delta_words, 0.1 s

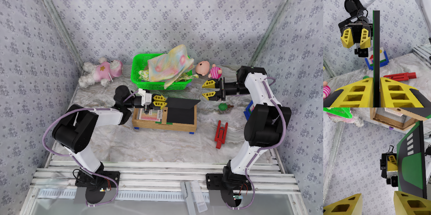R 186 613 504, -95 28 14, -4 33 -94, 30. L 11 629 452, 100 -6 -7, -4 33 -94, 6. Camera 869, -1 83 56, 100 1 0

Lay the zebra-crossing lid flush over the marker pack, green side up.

R open 1 L right 0 tipaway 0 close 6
